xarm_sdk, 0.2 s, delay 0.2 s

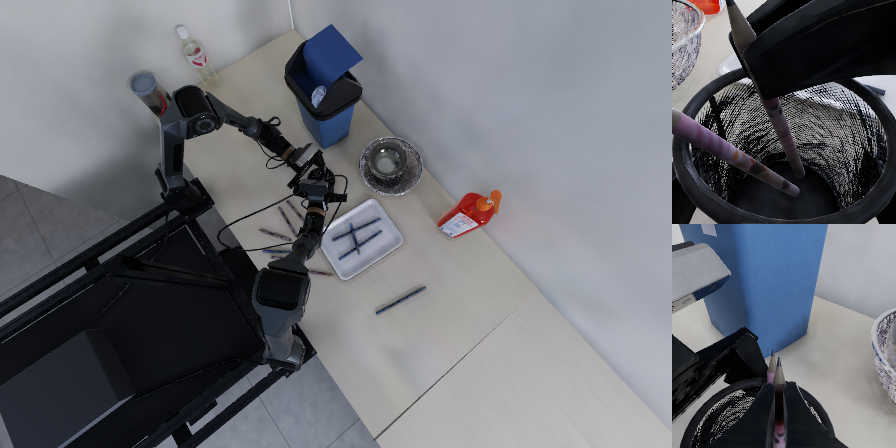R 384 48 126, 70 66 -27, 69 -72 1, 7. L 373 64 67, 23 -88 -41, -97 -26 0, 86. Camera 191 -265 911, 16 21 -97, 79 -61 0
right.set_servo_cartesian([383.7, 47.5, 125.9, 177.5, -74.2, 46.0])
right.set_gripper_position(56)
left.set_servo_cartesian([373.1, 63.6, 67.1, 179.6, -65.6, -74.8])
left.set_gripper_position(730)

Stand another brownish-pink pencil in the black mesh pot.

right.set_servo_cartesian([383.8, 53.0, 119.6, 177.6, -75.3, 46.2])
right.set_gripper_position(0)
left.set_servo_cartesian([373.0, 63.5, 67.2, 179.5, -65.6, -74.8])
left.set_gripper_position(592)
